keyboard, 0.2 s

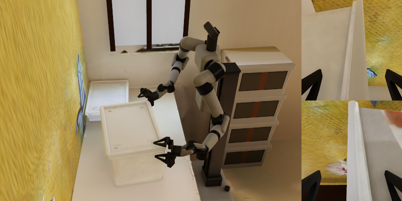R -71 1100 1586, -82 3 -58, 1 100 3, 89. L 29 1109 1157, -98 10 18, -8 -99 8, 89. Camera 1381, 0 56 83, 100 0 0

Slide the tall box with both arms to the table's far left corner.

R> a14 r1 s19 L> a8 s16 k2 q2 l2
